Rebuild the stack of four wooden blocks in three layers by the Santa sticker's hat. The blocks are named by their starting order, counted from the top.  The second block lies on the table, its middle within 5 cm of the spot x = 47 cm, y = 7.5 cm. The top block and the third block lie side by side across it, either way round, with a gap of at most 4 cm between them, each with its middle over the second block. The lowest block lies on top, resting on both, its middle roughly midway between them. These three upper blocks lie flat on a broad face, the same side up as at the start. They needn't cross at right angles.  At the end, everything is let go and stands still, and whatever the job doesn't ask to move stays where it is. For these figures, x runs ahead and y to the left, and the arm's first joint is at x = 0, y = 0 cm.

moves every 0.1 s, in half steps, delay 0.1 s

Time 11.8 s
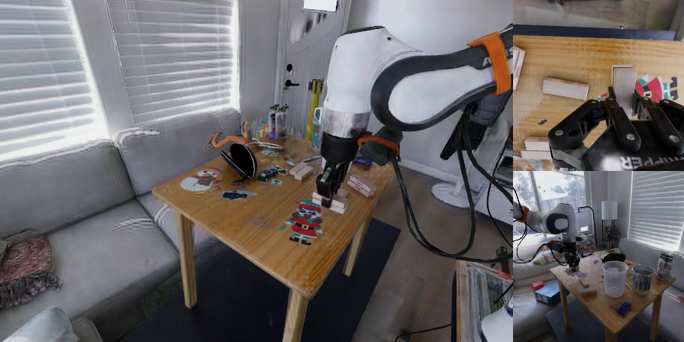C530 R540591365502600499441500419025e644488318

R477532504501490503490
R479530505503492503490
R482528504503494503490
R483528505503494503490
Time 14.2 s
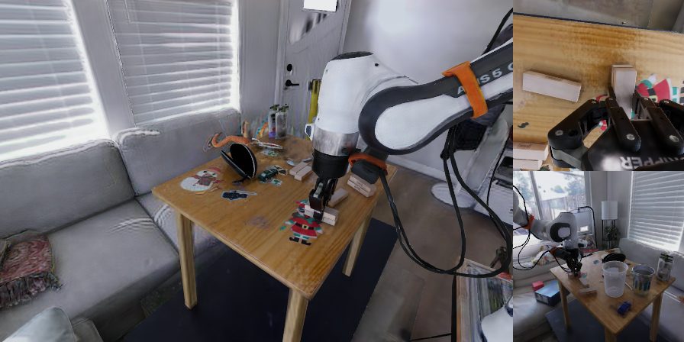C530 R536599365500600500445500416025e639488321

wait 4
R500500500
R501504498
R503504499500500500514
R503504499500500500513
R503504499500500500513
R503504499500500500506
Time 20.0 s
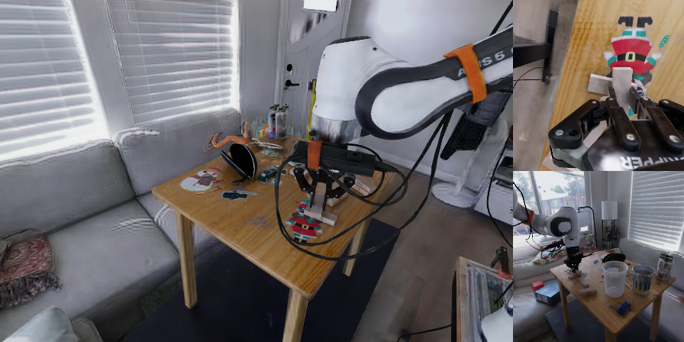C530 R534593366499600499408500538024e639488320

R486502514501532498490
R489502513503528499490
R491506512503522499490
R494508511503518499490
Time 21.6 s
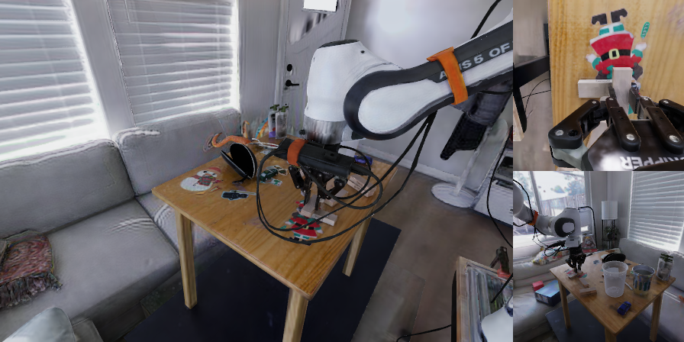C530 R532595368500600499416501555024e635489323

R498506499
R498506499502500501514
R500504500502500501514
R500502500500500500514
R503502499500500500507
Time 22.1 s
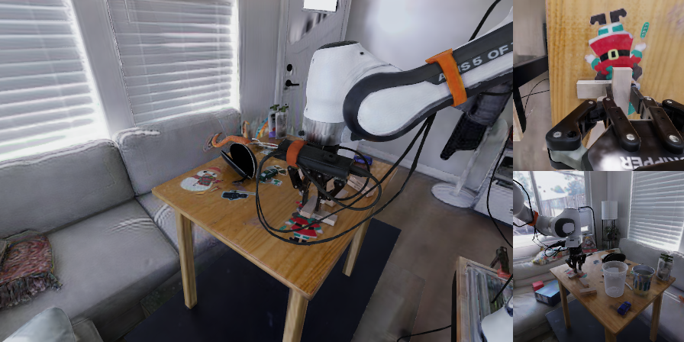C530 R531595368500600500417500555038e635489323

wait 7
R503482499
R503462499
R511436506500488500500
R523412513500476500500
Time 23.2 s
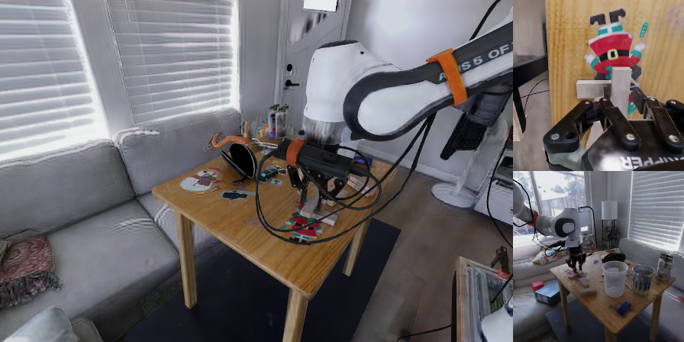C530 R531594369500600500416500555038e636489322

R550414527498462499514
R569426538498454499514
R564450530496462499511
R571470528496460499500
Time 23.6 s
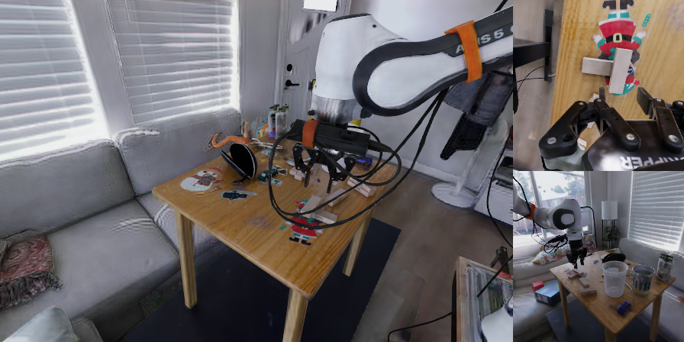C530 R537583375500600502408499539052e641488319

R578484527494456498500
R568490517494462500500
R576492524494460500500
R582490526496456500500
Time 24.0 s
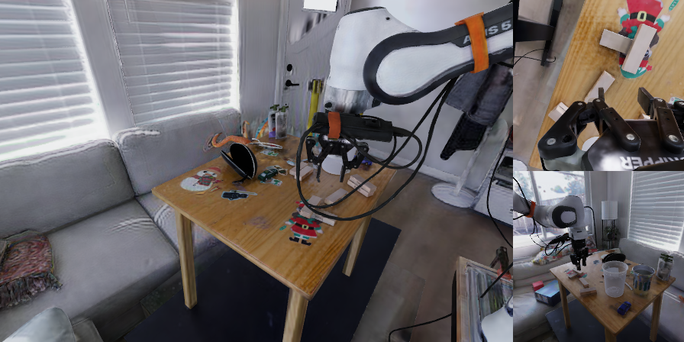C530 R545583381500600502402500521052e645488317

R570490519496464500500
R575490523496460500500
R579490527496456500500
R568490519496462500500
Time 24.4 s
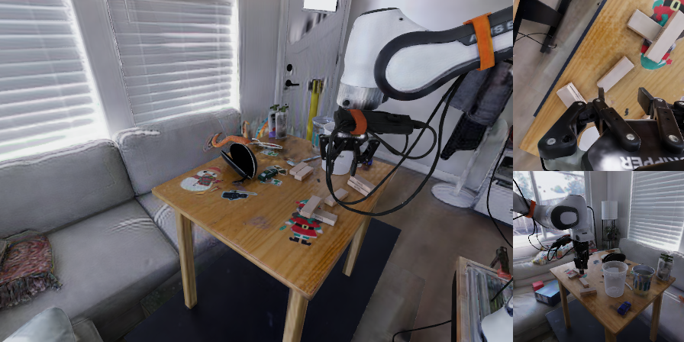C530 R554582387500600501400500501052e649488316

R571490522498462499500
R567490521498464499500
R565492520498464499500
R555492514498470499500
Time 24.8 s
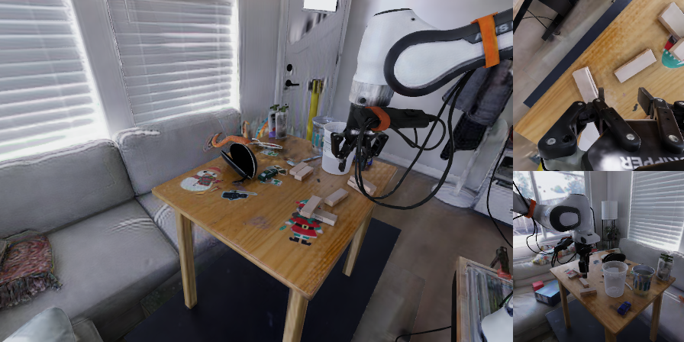C530 R562582392499600501401500485052e652488315

R550492510498474499500
R542492507499478497500
R538492506499480497500
R537492505498482499500
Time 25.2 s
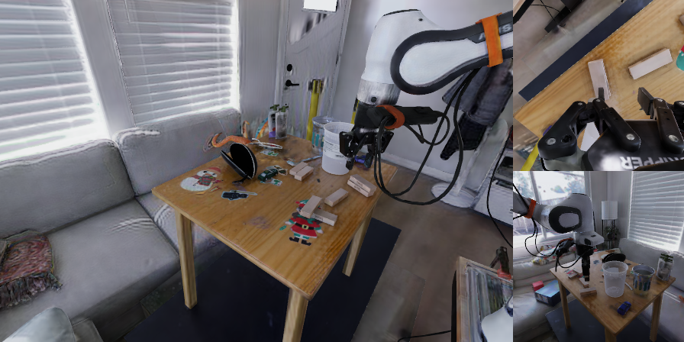C530 R567582395500600501403500475052e653488314

R535492502498484499500
R535490502498484499500
R533490502498484499500
R532490501498486499500
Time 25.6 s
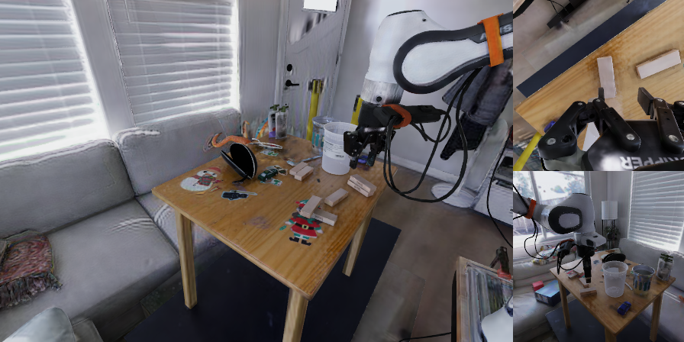C530 R570582397499600501405500469052e654488314

R527492497498488499500
R521492495499492497500
R518492492499494497500
R516492491499494497500
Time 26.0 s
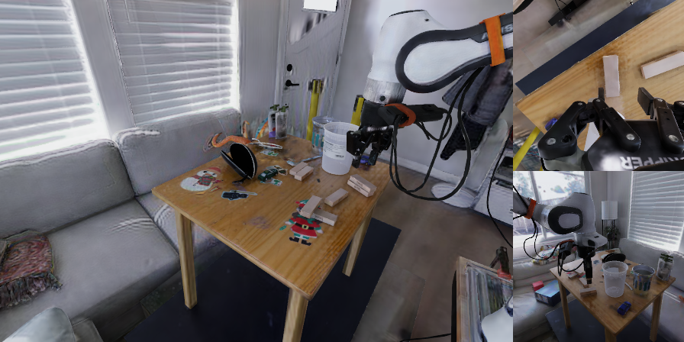C530 R571582397499600501406500467052e655488314

R516492491
R516492491
R514492492
R510494495
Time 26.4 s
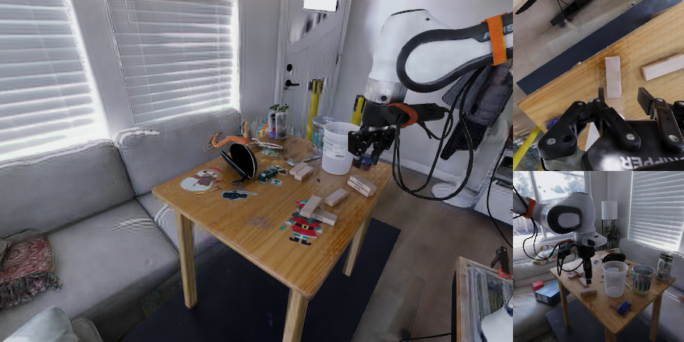C530 R572582397500600501406500465052e656488313

R505496498
hold
hold
hold
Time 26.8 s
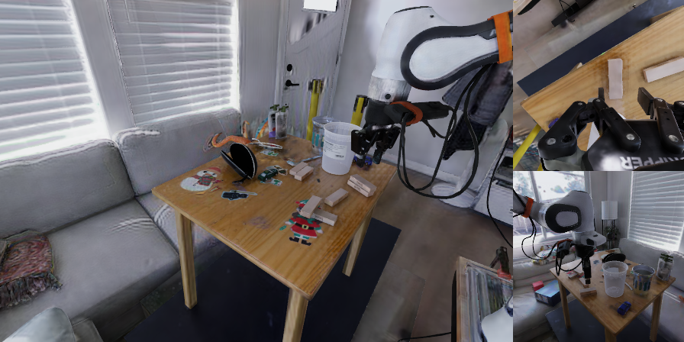C530 R573581396500600500407500464052e656488313

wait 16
R500524500499494502500
R503548499499486502500
R503564499499486502500
R503570499499490502500
R503560499502494501500
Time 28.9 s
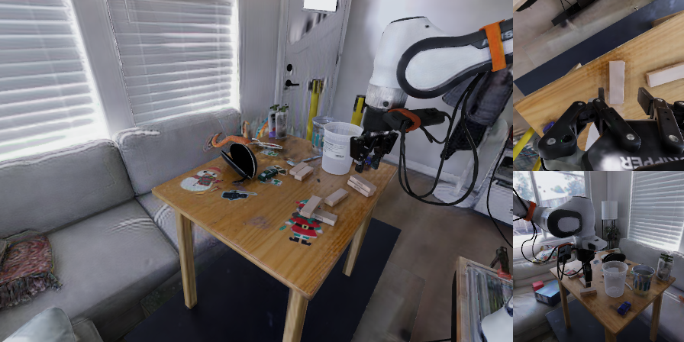C530 R573588396501600499408500460052e655488314

R501548498
R501534498
R501526498
R501520498
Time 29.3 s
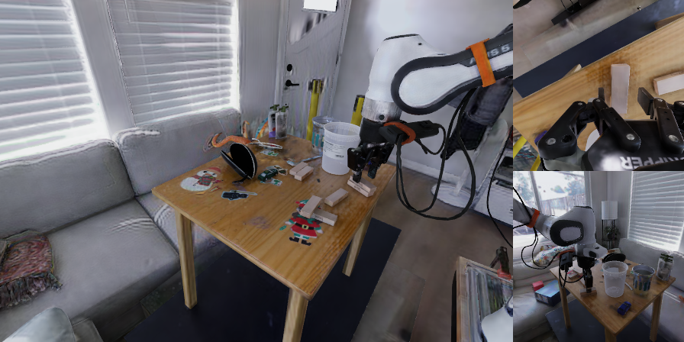C530 R573594396501600499409501459052e653488316

R503516499
R503512499501498503490
R503510499501498503490
R503508499501498503493
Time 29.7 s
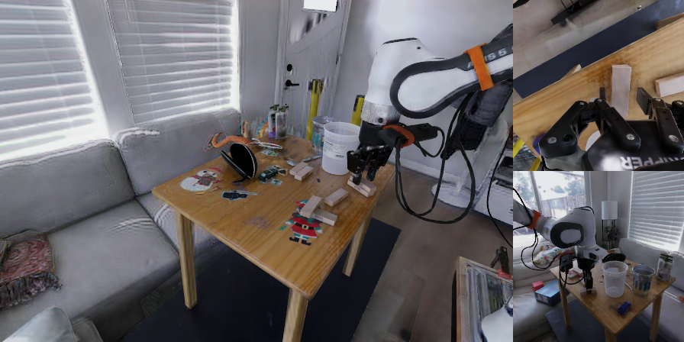C530 R573595396501600499409501459042e653488317

R503506499
R503506499
R503506499
R503504497
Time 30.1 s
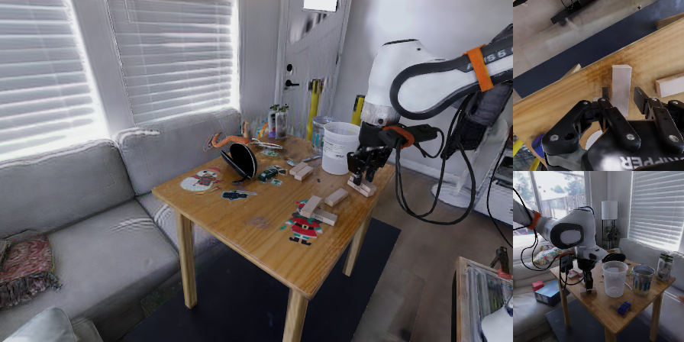C530 R573596396501600500409501459042e653488317

hold
hold
R501496498
R501494498501500503460
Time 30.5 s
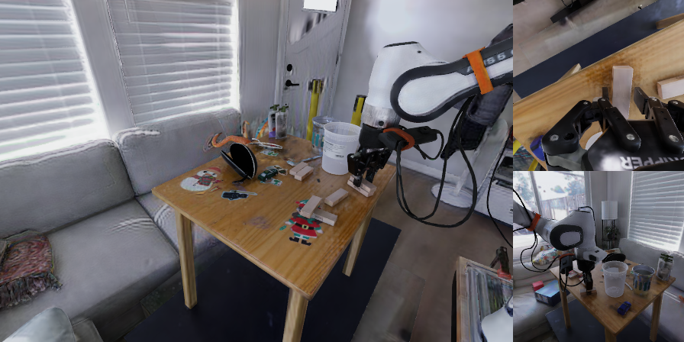C530 R573596396501600500409500458042e653488317

R501496498501500503460
R501496498499500502462
R501498498500500500471
R501500498500500500475
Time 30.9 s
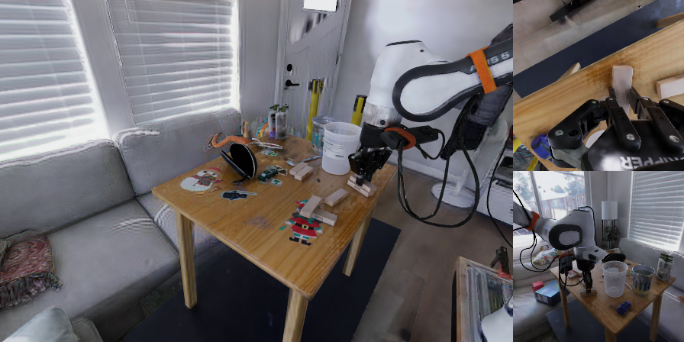C530 R573595396500600500409500458025e654488316

R501502498498500499475
R500502500498500499475
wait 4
R496490499
R495478496
R483470487
R474464478
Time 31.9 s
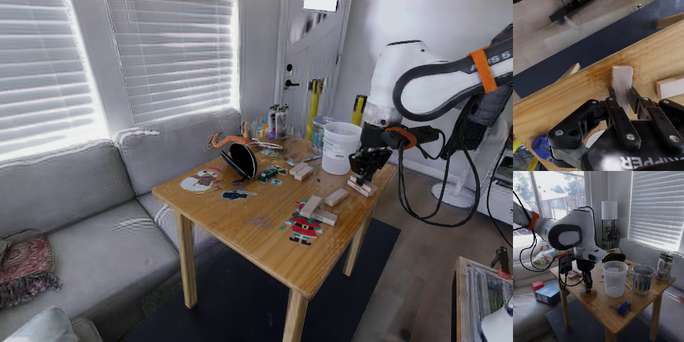C530 R573595396499600500409499458025e654488316

R469466474
R468472471
R472478473
R475482476
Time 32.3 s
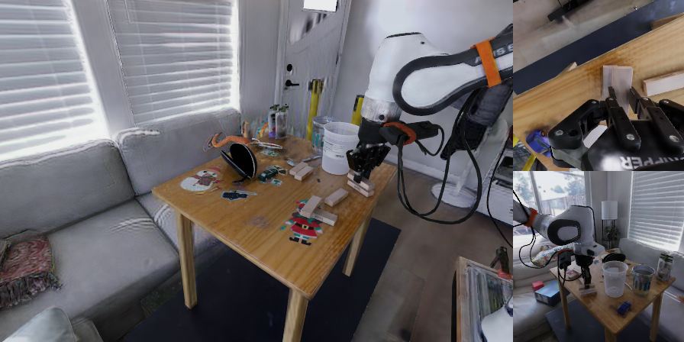C530 R569592393499600500410499457025e654488315

R479484477
R480484480
R480484480
R480484480
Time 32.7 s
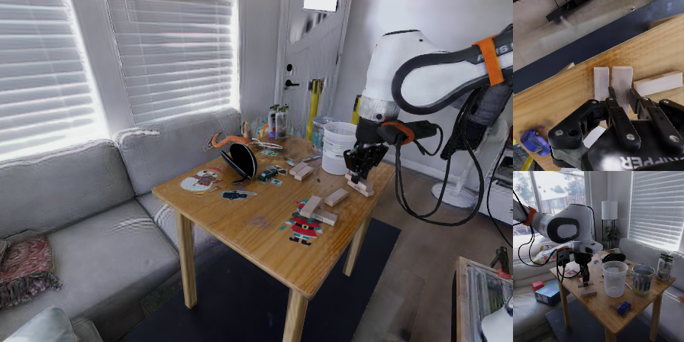C530 R567591391499600500410499456025e654488315

R484486481
R487488484
R492490488
R493492491
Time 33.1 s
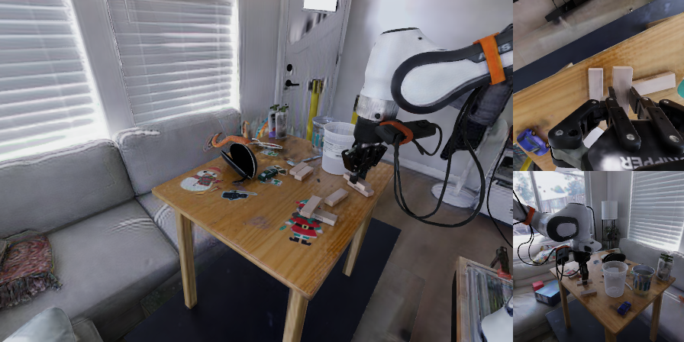C530 R566590390499600500410499456025e654488314

R495492492
R495492492
R494492493
R495494496
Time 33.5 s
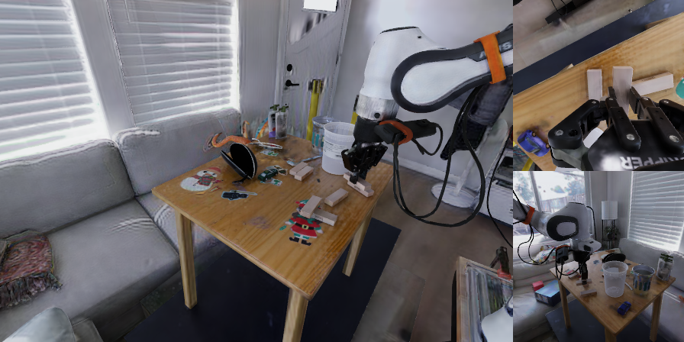C530 R565589389500600500409499458025e654488314

hold
hold
R501502503
R501504503
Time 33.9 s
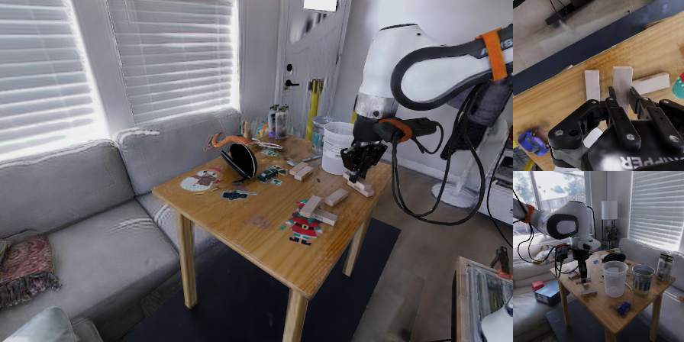C530 R565589388500600499409500458025e654488315

R501504503
R500504504
R500502504
R500502504
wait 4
R487500489502516501490
R476498474502532501490
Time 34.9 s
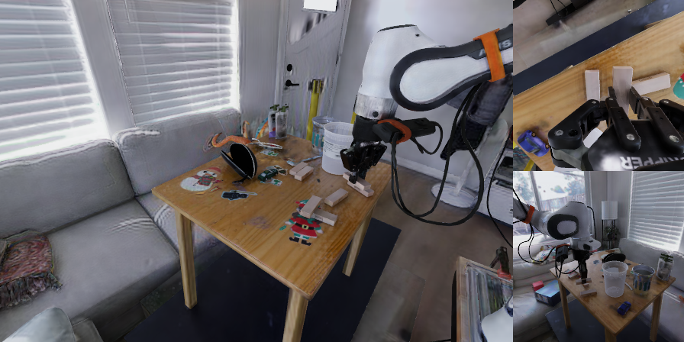C530 R565589388500600499408500460025e653488315

R464498459502544501490
R456498452502548501490
R455498449499552502490
R453498448499554504490
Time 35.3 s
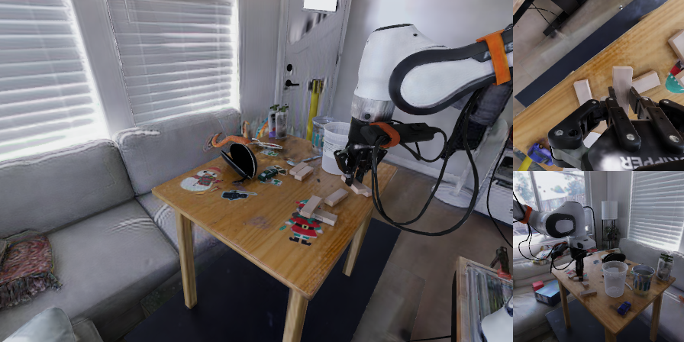C530 R560588383501600501402502481025e652488314

R454498447497554503490
R454498447497554503490
R454500447497554503490
R454500447497556503490
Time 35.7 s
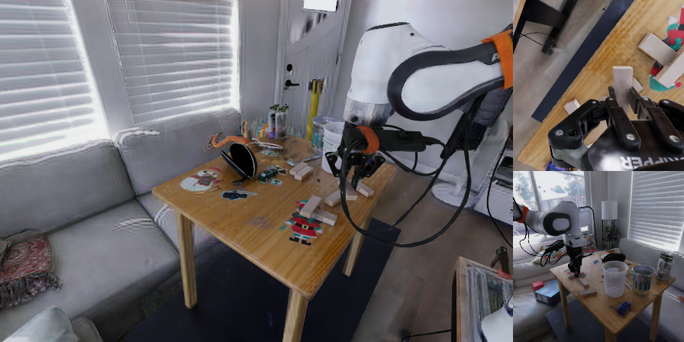C530 R553588375501600502400501508025e651488313

R456500447495556502490
R455502449494556504490
R457506450494554504490
R461510456495550502490
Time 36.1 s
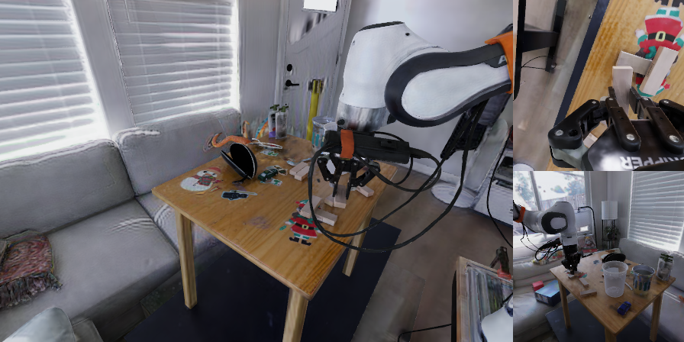C530 R547588368501600502406500535025e649488312

R468510465495540502490
R476518474495530502490
R481520482497524503490
R483522487496518505490
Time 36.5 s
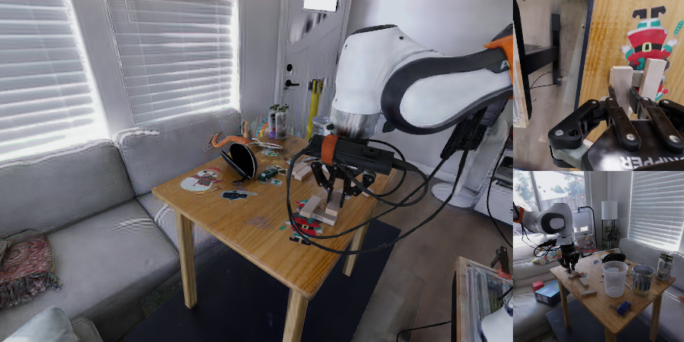C530 R543590363502600502413501550025e646488313

R486520491496514505490
R489520494496510505490
R491522495496506505490
R493520495498504506490
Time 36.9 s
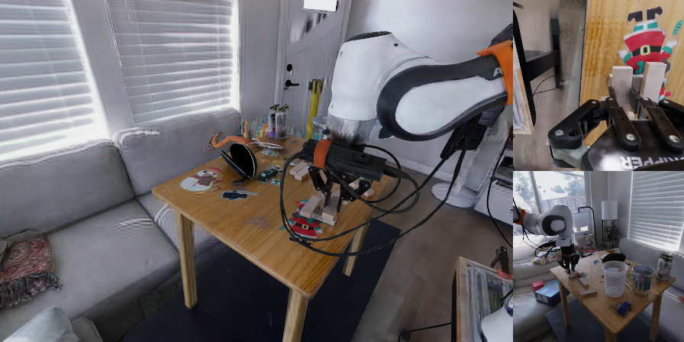C530 R542592363502600501415501553025e645488314

R495520496498504506490
R498520495498504506490
R500518496499504504490
R500514494
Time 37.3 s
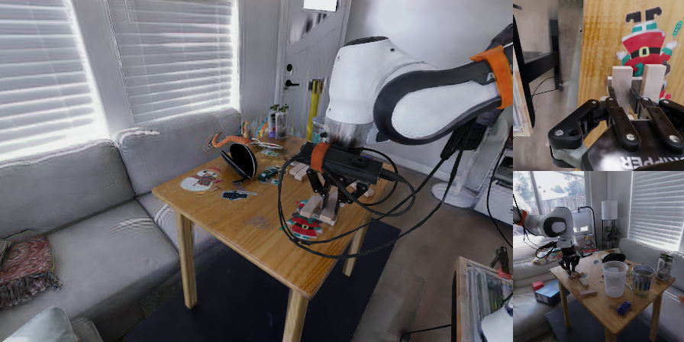C530 R541594363502600501416501554025e644488315

R501510496
R501508496
R501508498498502506490
R501508498
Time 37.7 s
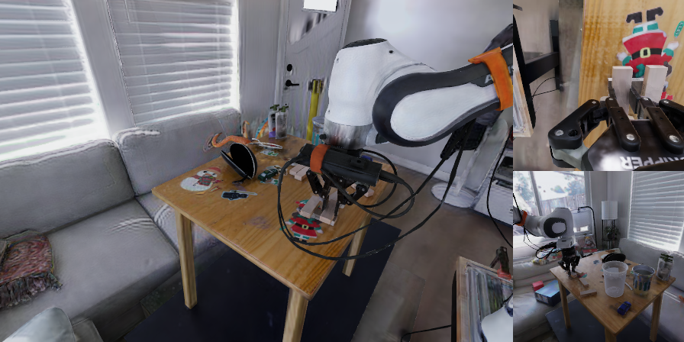C530 R541594363502600501416501554025e644488315

R501508496
R504504495
R503500497
R503496497
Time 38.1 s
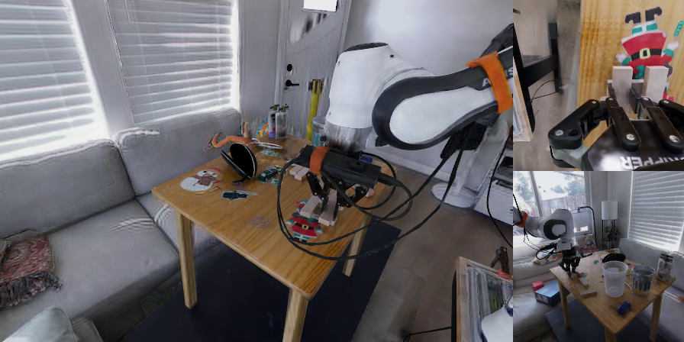C530 R541596362500600500417500555025e644488315

R503496497
R504496500
R502496501
R502498501
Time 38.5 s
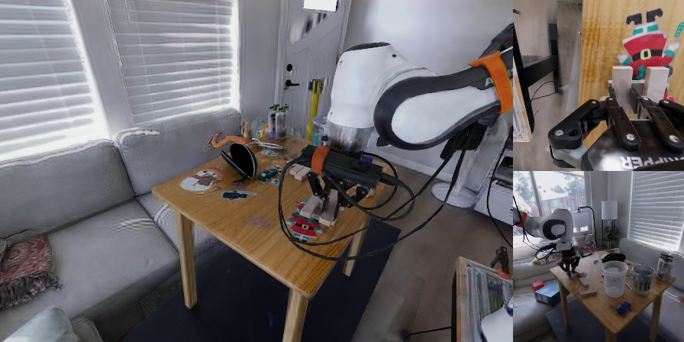C530 R542595362500600500416500555025e644488314

hold
R500502500
R500506500
R500506500500500500514
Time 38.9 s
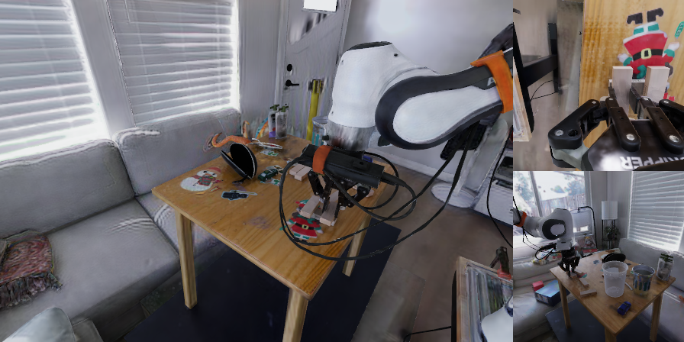C530 R542595362500600500416500555025e644488314

R499504502500500500514
R497502501500500500513
R497502501500500500506
hold
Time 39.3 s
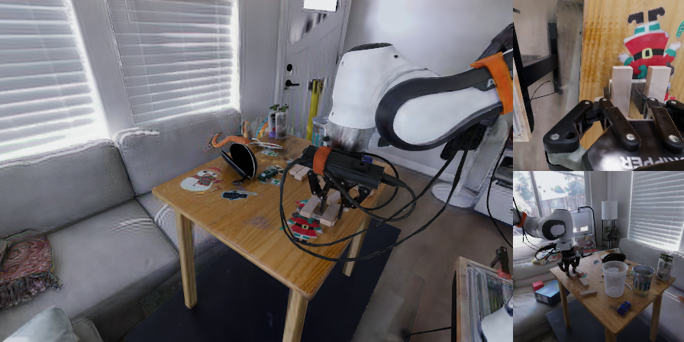C530 R542596362499600500416500555038e645488314

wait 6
R498484499
R498468499
R509448510501492498500
R518430520501482498500
R538434535499470497514
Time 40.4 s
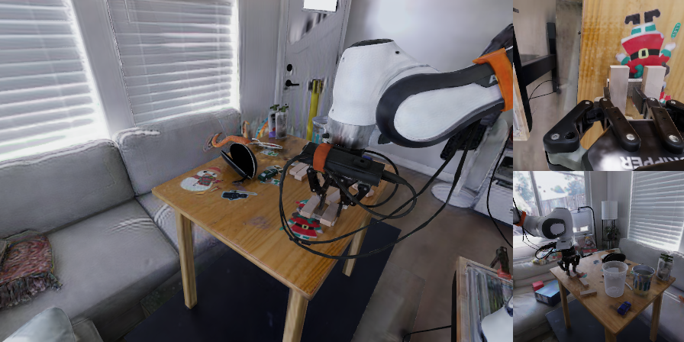C530 R541592363499600501414498552038e646488313

R553444547499460497514
R563462555499454497511
R566474557500450496500
R571486556500448496500
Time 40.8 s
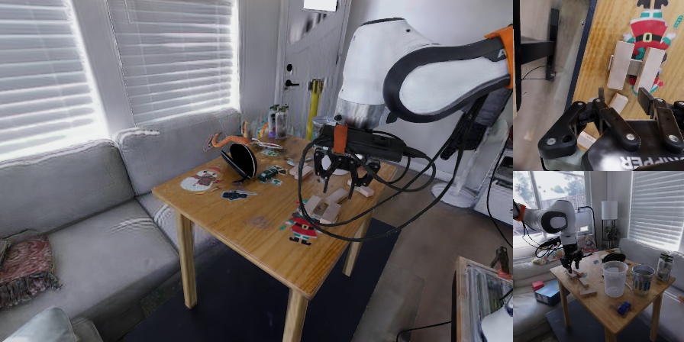C530 R547586371497600500405497532052e649488312

R574492555500448494500
R577494556500448494500
R577494556502448494500
R577494556502448494500
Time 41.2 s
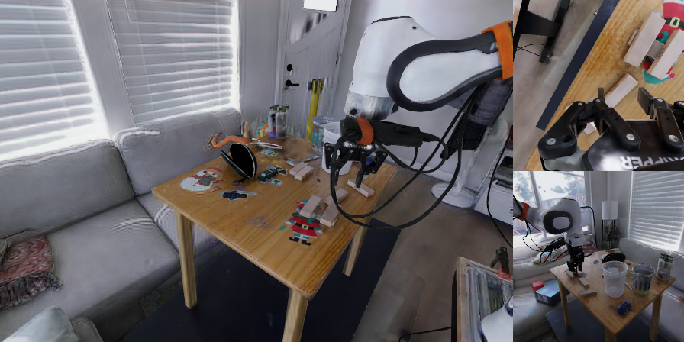C530 R556586380497600499400497506052e652488312

R576494554502448494500
R559492537502462494500
R554492533502466494500
R551492530502468494500
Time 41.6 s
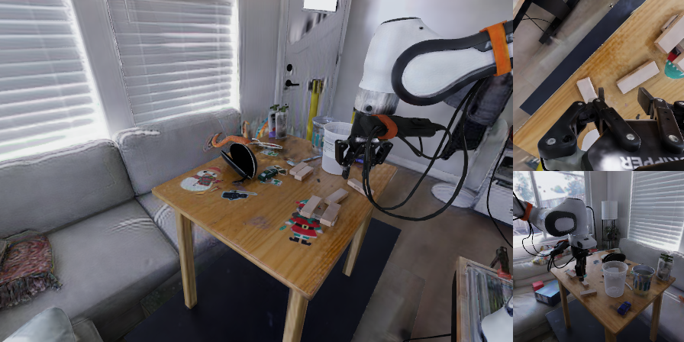C530 R563586388497600499401497484052e654488313

R551494530502468494500
R543494522502476494500
R540494519502480494500
R537494516502482494500
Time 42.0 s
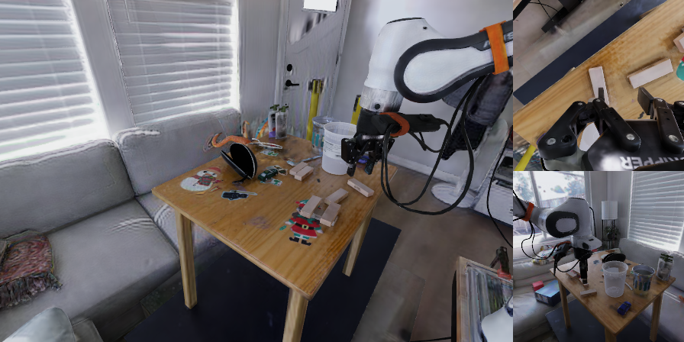C530 R567586392497600500404497471052e655488313

R535494515502484494500
R535494515502484494500
R533494514500486494500
R533494514500486494500
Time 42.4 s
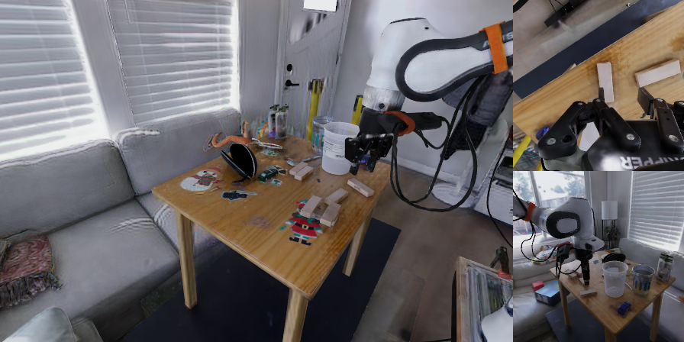C530 R570586394498600500407498464052e655488313

R533494514500486494500
R528492510500490494500
R523492506500494494500
R520492503500496494500
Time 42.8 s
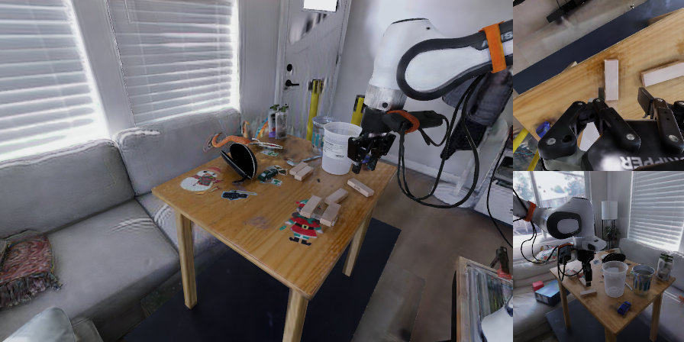C530 R571586396497600500409497459052e656488314

R519492501502498494500
R519492501502498494500
R515492501
R509494499
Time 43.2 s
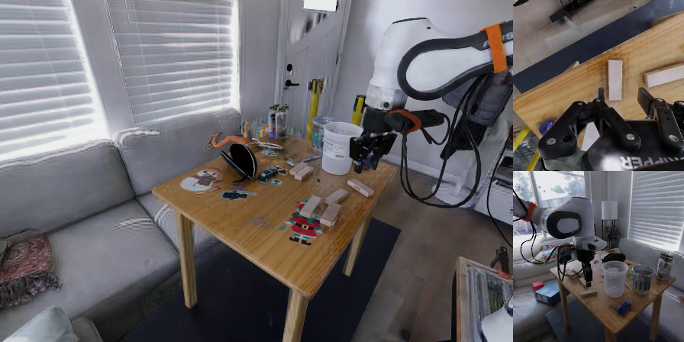C530 R573585396499600500409500458052e656488313

R503496497
R499500497
hold
hold
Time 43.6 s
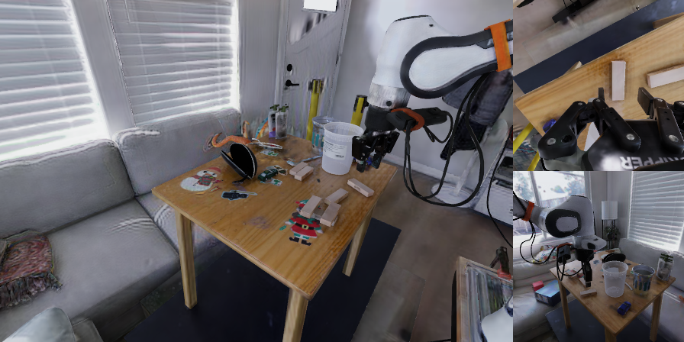C530 R574585396500600501409500458052e657488313

hold
hold
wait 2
R497526501498498499500
R495550502498494499500
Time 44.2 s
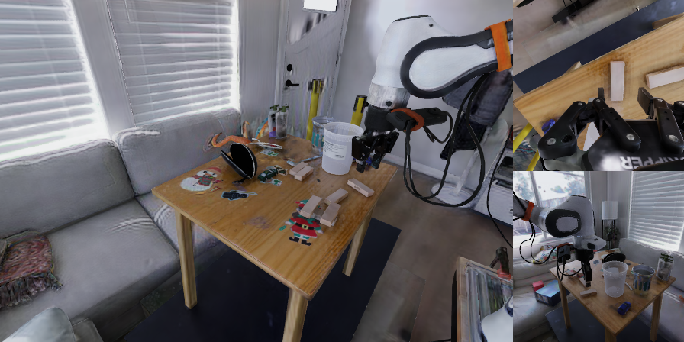C530 R574585396500600500409500458052e656488314

R492564504500494500500
R490570509502494501500
R490560509
R492548510
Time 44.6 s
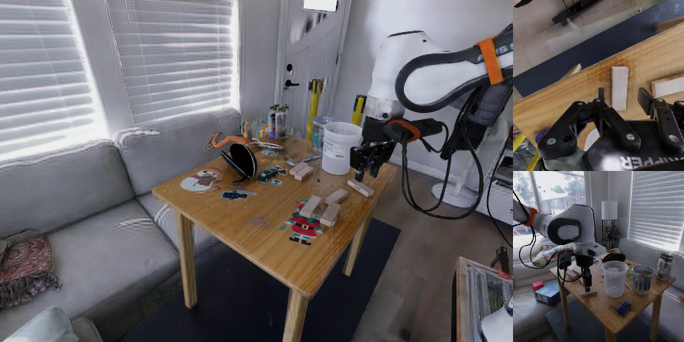C530 R574594395501600499410501457052e655488315

R492534510
R492526510
R492520510
R492516510
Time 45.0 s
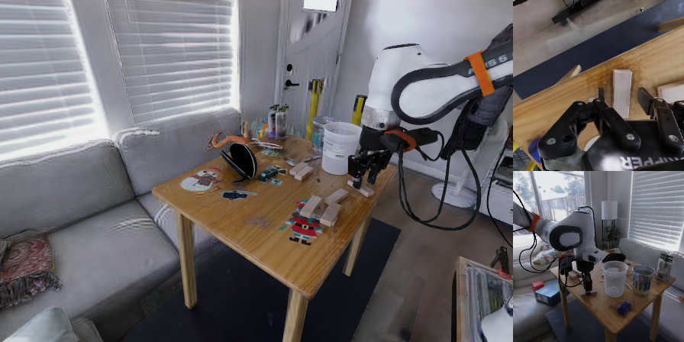C530 R574598395502600499410501457052e653488317

R492512510501496503490
R492508510501496503490
R492508510500496504493
R492506510
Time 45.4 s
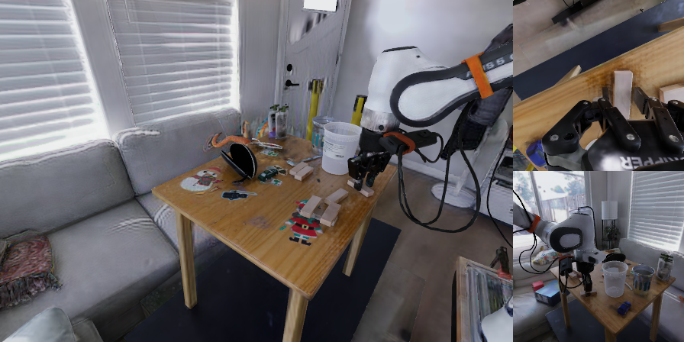C530 R574599395502600499410501456042e653488317

R492506510
R493506508
R494504504
R496502500
